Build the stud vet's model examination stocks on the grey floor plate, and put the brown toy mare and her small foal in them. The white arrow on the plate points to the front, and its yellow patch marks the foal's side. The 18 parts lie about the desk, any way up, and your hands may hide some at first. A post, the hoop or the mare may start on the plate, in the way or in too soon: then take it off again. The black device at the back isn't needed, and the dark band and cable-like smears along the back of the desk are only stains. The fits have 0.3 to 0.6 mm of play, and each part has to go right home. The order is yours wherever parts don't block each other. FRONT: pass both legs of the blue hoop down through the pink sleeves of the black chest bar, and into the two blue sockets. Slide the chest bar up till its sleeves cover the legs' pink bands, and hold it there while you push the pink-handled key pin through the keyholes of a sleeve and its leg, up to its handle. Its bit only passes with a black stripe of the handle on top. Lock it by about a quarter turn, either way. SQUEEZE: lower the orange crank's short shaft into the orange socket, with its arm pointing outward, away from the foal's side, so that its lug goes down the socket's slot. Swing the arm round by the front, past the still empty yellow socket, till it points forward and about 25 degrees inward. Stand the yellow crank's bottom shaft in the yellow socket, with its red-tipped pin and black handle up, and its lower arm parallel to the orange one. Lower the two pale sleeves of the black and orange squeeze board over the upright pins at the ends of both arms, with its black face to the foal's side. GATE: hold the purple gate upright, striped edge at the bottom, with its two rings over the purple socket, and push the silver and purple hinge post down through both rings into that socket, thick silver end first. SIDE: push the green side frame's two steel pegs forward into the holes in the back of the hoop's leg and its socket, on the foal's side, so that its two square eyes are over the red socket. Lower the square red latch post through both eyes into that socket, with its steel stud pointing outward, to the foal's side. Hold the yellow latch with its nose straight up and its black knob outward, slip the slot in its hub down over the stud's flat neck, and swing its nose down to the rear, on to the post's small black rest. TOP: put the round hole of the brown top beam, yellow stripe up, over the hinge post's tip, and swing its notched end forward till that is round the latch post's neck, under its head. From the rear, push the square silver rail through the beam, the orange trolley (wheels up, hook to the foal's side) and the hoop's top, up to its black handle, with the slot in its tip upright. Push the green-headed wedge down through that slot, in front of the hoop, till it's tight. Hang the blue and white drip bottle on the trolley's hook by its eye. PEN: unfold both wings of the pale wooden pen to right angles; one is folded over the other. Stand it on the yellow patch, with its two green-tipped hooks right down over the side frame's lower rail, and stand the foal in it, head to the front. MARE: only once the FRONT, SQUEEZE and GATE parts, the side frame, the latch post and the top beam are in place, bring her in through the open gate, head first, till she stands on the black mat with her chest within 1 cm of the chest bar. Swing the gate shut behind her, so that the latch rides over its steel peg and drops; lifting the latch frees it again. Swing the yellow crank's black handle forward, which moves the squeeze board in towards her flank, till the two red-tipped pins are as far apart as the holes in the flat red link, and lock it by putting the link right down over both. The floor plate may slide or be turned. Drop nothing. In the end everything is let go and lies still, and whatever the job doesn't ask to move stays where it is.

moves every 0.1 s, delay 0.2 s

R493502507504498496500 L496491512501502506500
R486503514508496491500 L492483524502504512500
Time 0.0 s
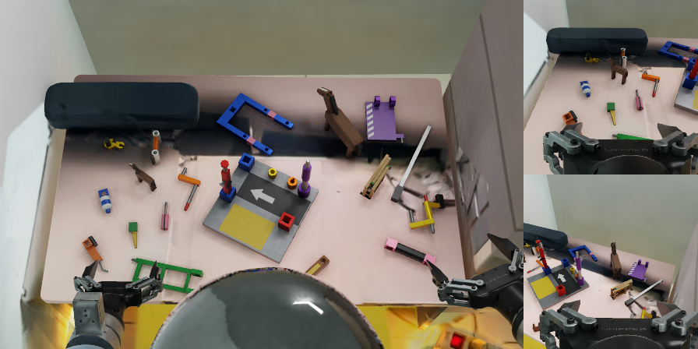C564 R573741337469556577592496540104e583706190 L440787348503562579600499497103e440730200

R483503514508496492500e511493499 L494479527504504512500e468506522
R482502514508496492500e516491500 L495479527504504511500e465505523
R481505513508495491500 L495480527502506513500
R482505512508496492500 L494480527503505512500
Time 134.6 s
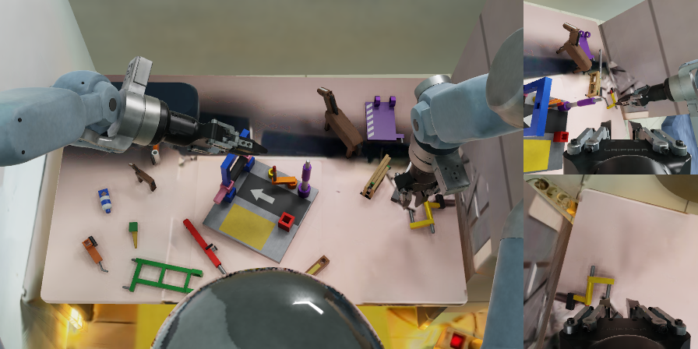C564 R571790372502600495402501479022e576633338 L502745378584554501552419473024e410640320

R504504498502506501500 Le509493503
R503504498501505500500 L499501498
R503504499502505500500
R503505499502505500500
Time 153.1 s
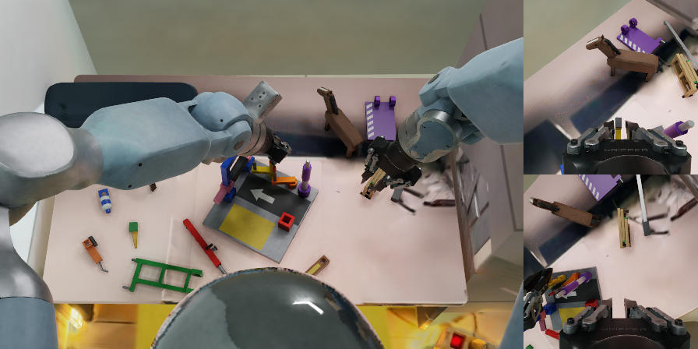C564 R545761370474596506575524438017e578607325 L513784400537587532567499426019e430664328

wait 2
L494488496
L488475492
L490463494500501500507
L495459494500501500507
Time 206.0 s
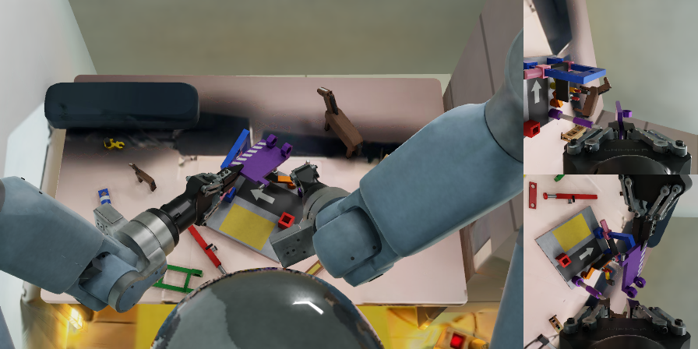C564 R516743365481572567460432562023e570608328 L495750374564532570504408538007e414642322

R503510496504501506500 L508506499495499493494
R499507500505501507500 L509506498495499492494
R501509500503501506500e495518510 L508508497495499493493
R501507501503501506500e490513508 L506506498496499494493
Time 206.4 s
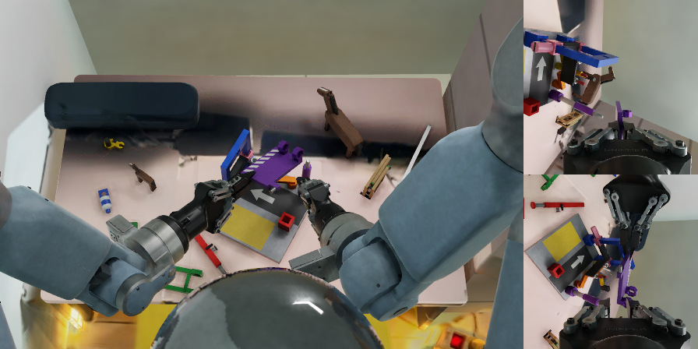C564 R516746363472563572471423556023e570617333 L500754372567529568490412546007e413649322

R501504502503501504500 L505503499497499496493
R501506501503501505500 L502502500
R498505502505501507500
R501508502504501507500
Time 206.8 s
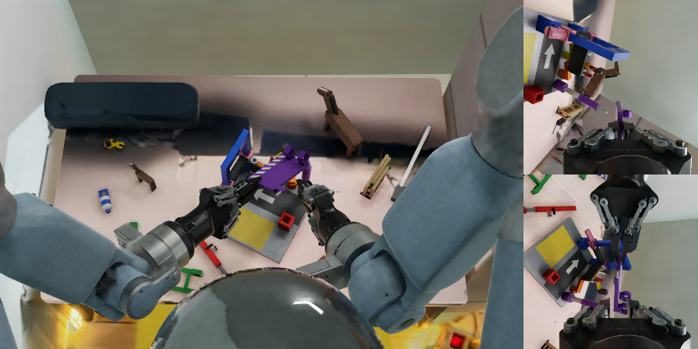C564 R515747364468558575477418553023e570624336 L501755371568528568486414549007e412652322

R499508502504501507500
R502506503503501504500
R502505500
R502501501e506504499
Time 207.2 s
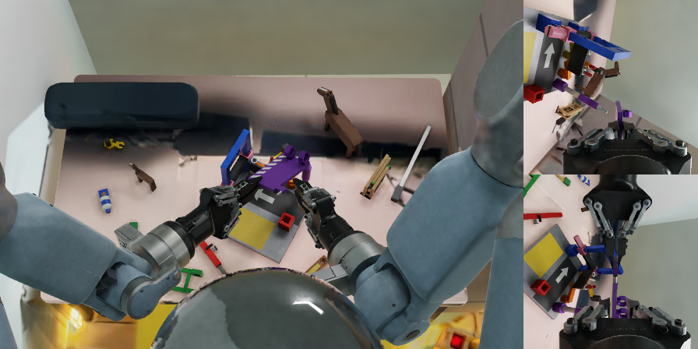C564 R514750364463550578485414549023e573632338 L501755371568528568486414549007e412652322

Re506503499
hold
hold
hold
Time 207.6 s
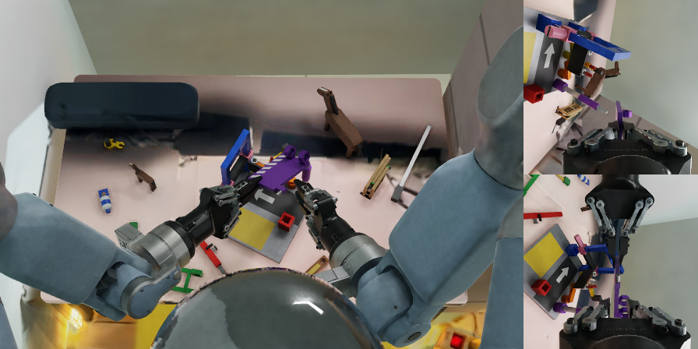C564 R515750365464550578485414548023e573633338 L501755371568528568486414549007e412652322

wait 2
R497504507
R495508512
R494507512
R495506510
R496505508
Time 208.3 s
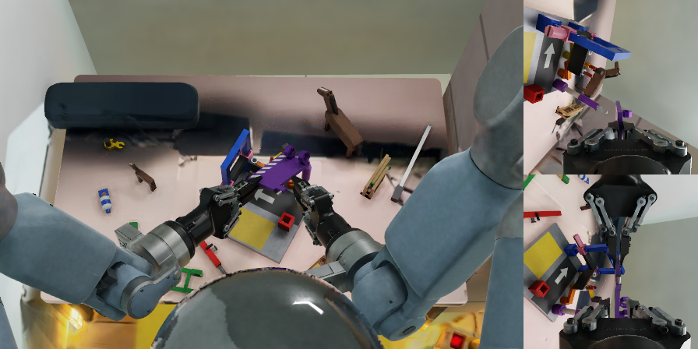C564 R513752368464550578485414549023e573635339 L501755371568528568486414549007e412652322

R497504507
R498503504
R498503503e503504500
R497503504e503504500
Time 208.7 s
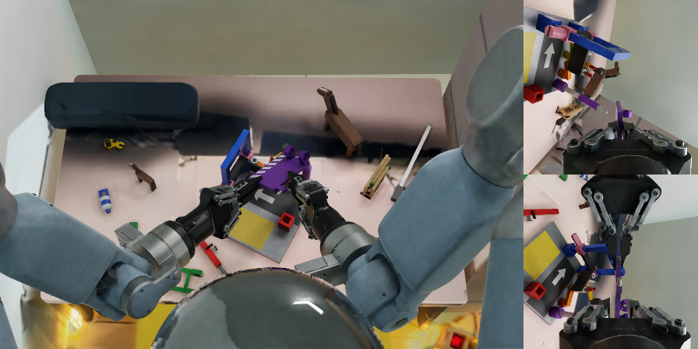C564 R512753371464550579485414548023e572636339 L501755371568528568486414549007e412652322

R498503505
R498502506
R498502504
R498501502
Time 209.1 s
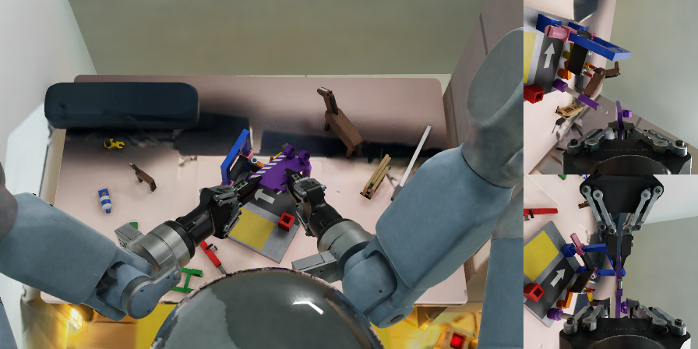C564 R511755372464550578485414549023e572637339 L501755371568528568486414549007e412652322

hold
R499500499500500500477
R499500499500500500477
R499500499500500500487
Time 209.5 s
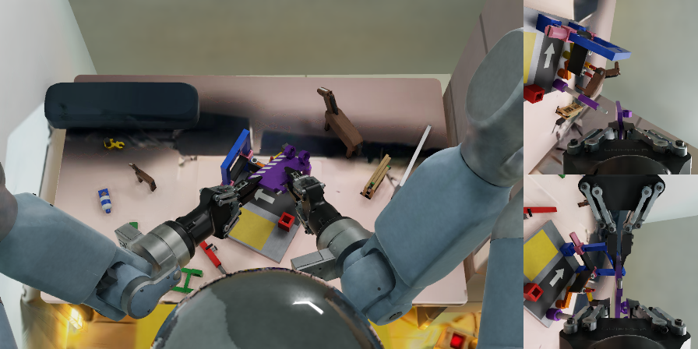C564 R511755373464550579485414549010e572637340 L501755371568528568486414549007e412652322

R499500499500500500494
R499500499500500500494
R499500499500500500494
hold
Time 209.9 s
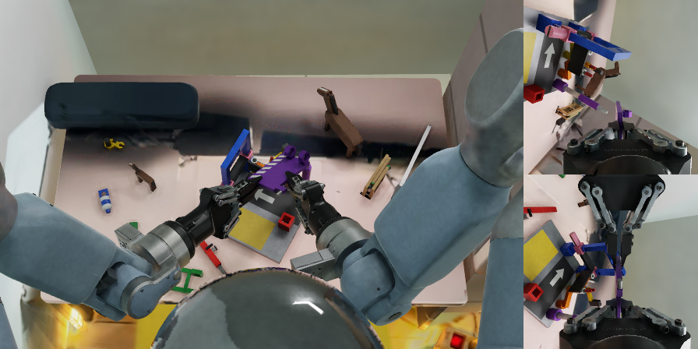C564 R511755373464550579486414549007e572637340 L501755371568528568486414549007e412652322

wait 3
L500500500500500500514
L500500500500500500512
L500500500500500500510
hold
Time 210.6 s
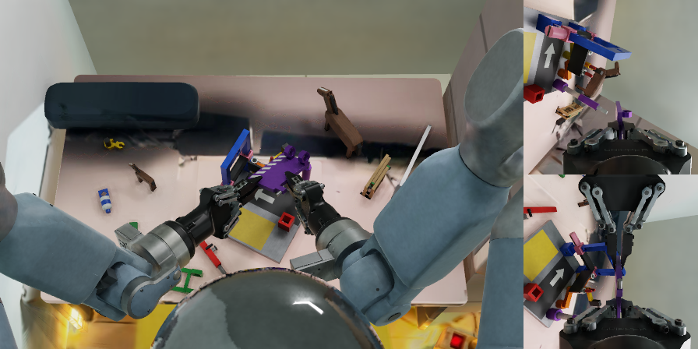C564 R511755372464550579485414549007e572637340 L501755371568528568486414549015e412652322

hold
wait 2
L491496491
L481493483
L486499487493500499513
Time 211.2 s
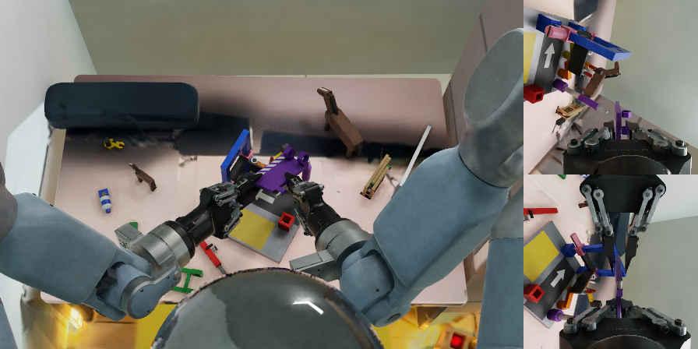C564 R511755372464550578485414549007e572637340 L501754370568527568485414549017e411651322

L498505496486500497513
L508505506484500496509e505485501
L511506510484500497500e507488502
L513506512485500497500
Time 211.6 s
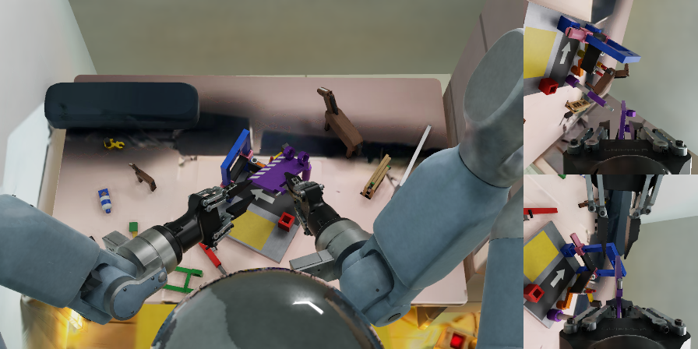C564 R511755373464550579485414549007e572637340 L498756367569535563481425563029e409647320

L512506513485500496500
L513508512484500496500
R499499501 L513508512484500497500
R498498501 L513509510483500497500
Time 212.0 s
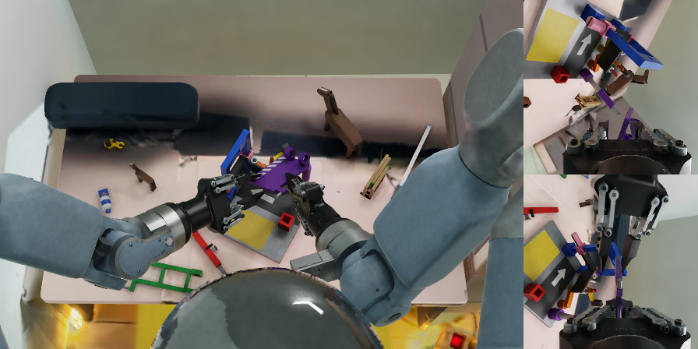C564 R511756372465551578485414549007e572637340 L503760373572546553475446581030e411645321

R498497501 L512510510483500497500e494510499
R497496501 L512511509484501497500e493515499
R494496501 L512512510483500497500
R490494499 L510512511485499498500
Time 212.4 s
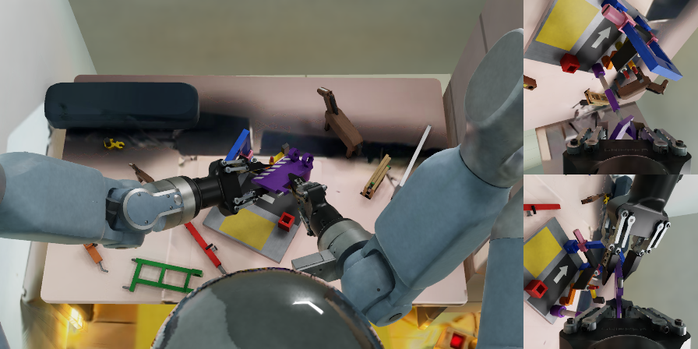C564 R513757373466552579485415550008e572637340 L508762376575552541473466590033e411646321

R493497499500499501494 L511507508488500497500
R497499498499499500494 L510506506490500497500e499515501
R497500498499499500494 L506503505495500499500e497512499
R498502497 L504501506496500499500
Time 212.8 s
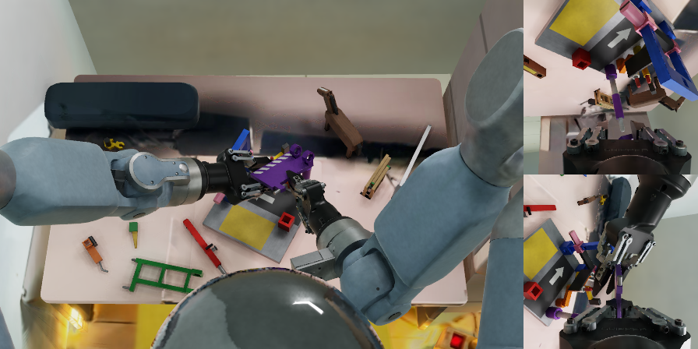C564 R511755374465550579486414548007e572637340 L511767380577556531472486595032e412651322

R499503496 L505501506494500498500
R499503496 L506501508494499498500
R499504495 L506501509495499498500
R499505494 L506500510494499498500
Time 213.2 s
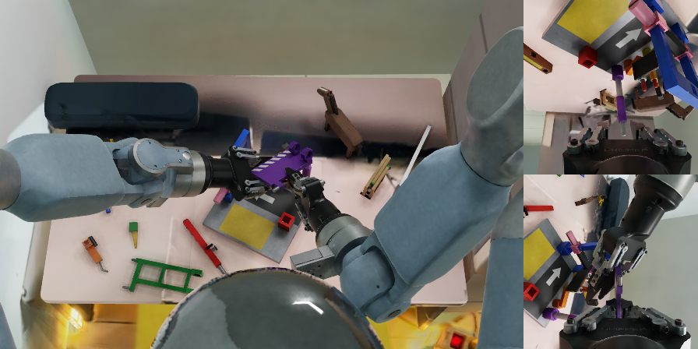C564 R511754374464549579486413548007e572636339 L513769380578557526472495596032e412655322

R497504493 L504499510497499499500
R496504492 L503496509
R496504492 L503495507
R496504492 L503495506
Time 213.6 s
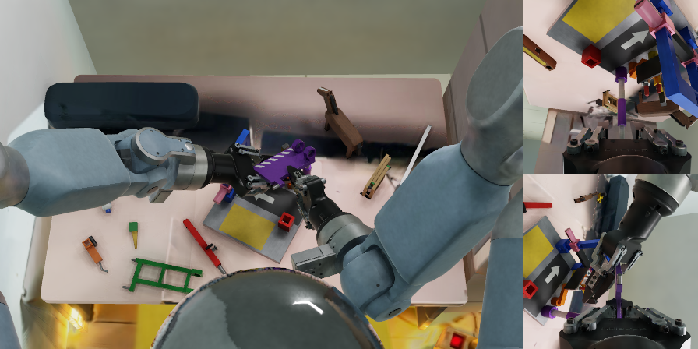C564 R512754375465549580485413547007e572636339 L514770381579558522472502596032e413657323

R496504492 L503495506
R496504492 L503495506
R496504492 L503495506
R496504492 L503495506
R496504492 L503495506
R496504492 L503495506
R496504492 L503495506
R496504492 L503495506
R496504492 L503495506
R496504492 L503495506
R496504492 L503495506
R497506487497492497494 L503495506
R497508481497485494494 L503495506
R498510477496482491494 L503494506
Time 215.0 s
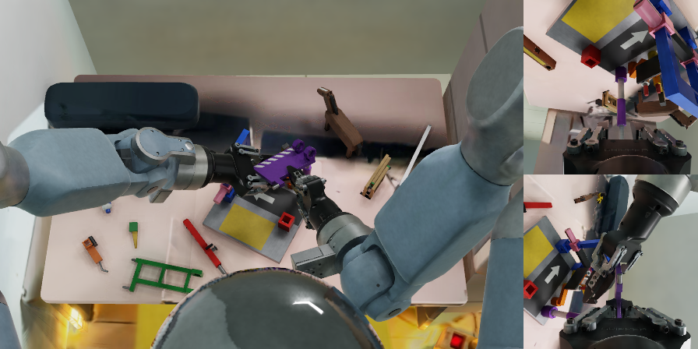C564 R511754375463550578483413547007e571634339 L513770381578558522472502596032e413657323

R499512474494482490494 L503493508
R500513472493482490493e496481495 L502492510
R500515470493482491493e502485494 L502491512502498499500
R502515471493483491491 L503489514503498499500
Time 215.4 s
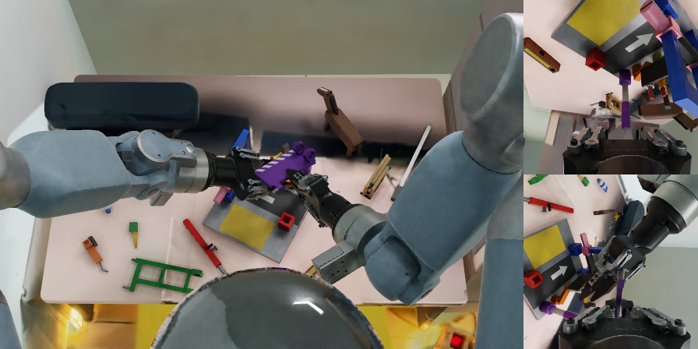C564 R511754372451555567461417539009e566625337 L514772379578559521473503596032e413657323

R503516470493483490490 L503488516503498498500
R504517470493482489490e500487494 L502487518503497498500
R506517470493482489489e508489493 L502486519504497498500
R510515474494483489486 L503483522504497498500
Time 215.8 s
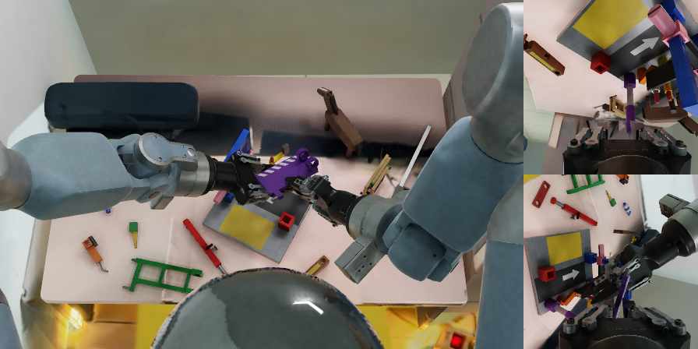C564 R512755367443563552440424526015e564617334 L514773377578560519473504596032e413658323

R512515475494483489486 L503483520504497498500
R515514479495483488485e501489494 L503482520504498497500
R518505495499484489487e511488491 L503488511
R519497510503486491500
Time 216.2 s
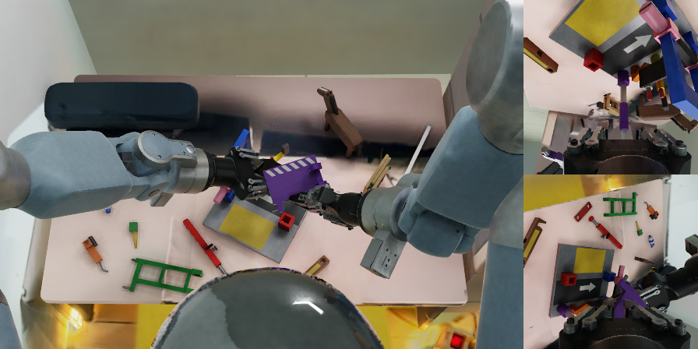C564 R515759358442574535426435514000e563613332 L515768383579557524471500596031e413657323

R521498509503486490500 L500502498
R500500500500500500500 L500502499
R500500500500500500500 L500501499
R502503492499496498500
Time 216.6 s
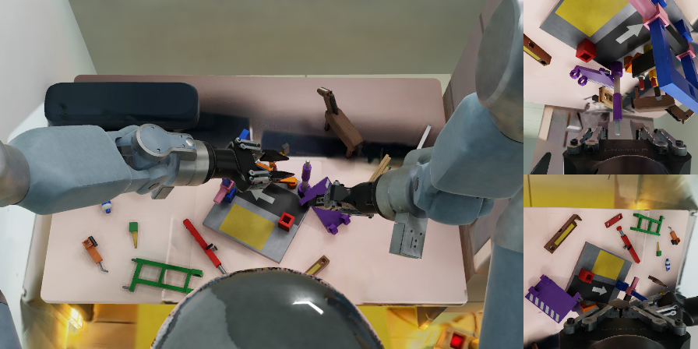C564 R520757363443577530420440501000e563609330 L514769383579557524471500596031e413657323

R506501502
R503501501
R503502500
R503502500
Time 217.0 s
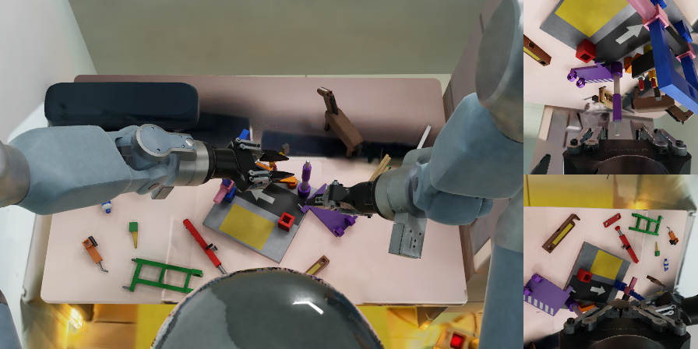C564 R519758361443577527419441498000e562610330 L514769383579557524471500596031e413655323

R509511500502495495540 L496496496507501503490
R516521501505489490540 L492491492514503506490
R520526502506487487540e501513507 L490487488516504507493
R520526502506487487531e508513506 L490487488516503507500
R517523504506488490518 L491488488515503507500
R517525502505488489509 L491489487515504507500
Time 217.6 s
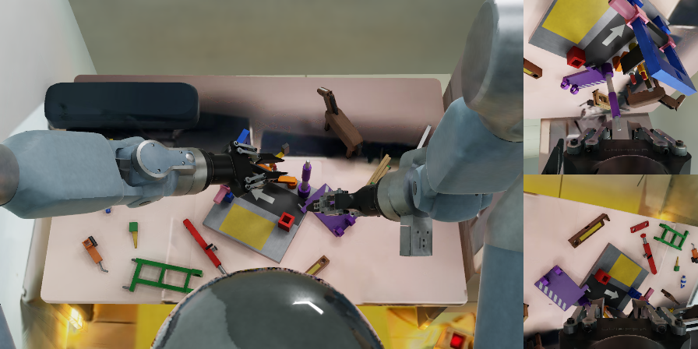C564 R526767361451584524413456475052e560614333 L510763380573558536477472593022e412647322

R520526502506488487500e497515508 L490489488516503507500
R519525502506487488500e504515507 L489489488515503507500
R517524503506488490500 L490489487515504507500
R517524503506488489500 L489488489516503507500
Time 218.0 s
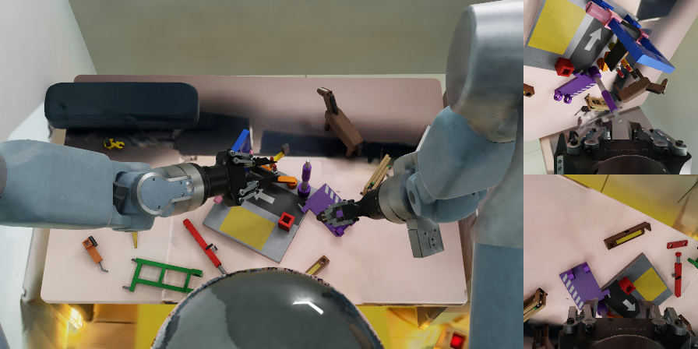C564 R533777363460589524415474455057e557620336 L507758376569556546486449585022e412639320

R519525501506487488500e494517507 L490490488515503507500
R519525501506487488500e500518507 L491490488515503507500
R517524502506489489500 L490489489516503507500
R516524501506487489500 L490489488516504507500
